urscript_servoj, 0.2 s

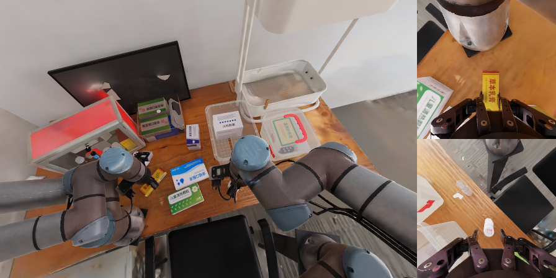R joints 128 -99 129 -118 -90 -28, 208 -52 132, 0 0 -100, -92 39 0, 58. L joints 28 -136 162 -116 -90 -32, 187 321 22, 1 0 -100, 48 88 1, 34. Camera 73 1 755, 44 11 -89, 14 -99 -6
servoj([2.2408, -1.7360, 2.2438, -2.0670, -1.5720, -0.4907]) # right
rq_move(87) # right
servoj([0.4924, -2.3717, 2.8332, -2.0232, -1.5679, -0.5662]) # left
rq_move(157) # left

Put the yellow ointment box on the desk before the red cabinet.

servoj([2.2435, -1.7004, 2.2739, -2.1335, -1.5709, -0.3991]) # right
rq_move(85) # right
servoj([0.4956, -2.3669, 2.8328, -2.0259, -1.5694, -0.5628]) # left
rq_move(86) # left
